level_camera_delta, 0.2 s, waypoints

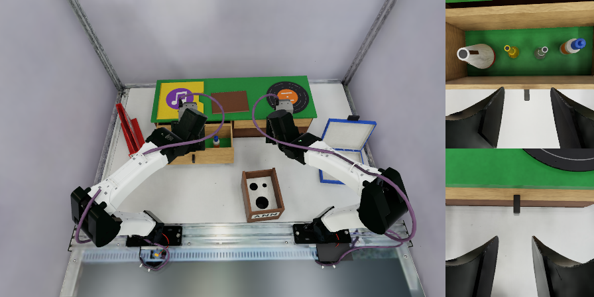R 184 799 527, -1 57 82, 100 -2 3, 40. L -130 753 461, -2 71 70, 100 2 1, 55. Camera 956, -2 87 50, 100 2 0

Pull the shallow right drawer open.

R497531540474498501494 L500500499499500499500
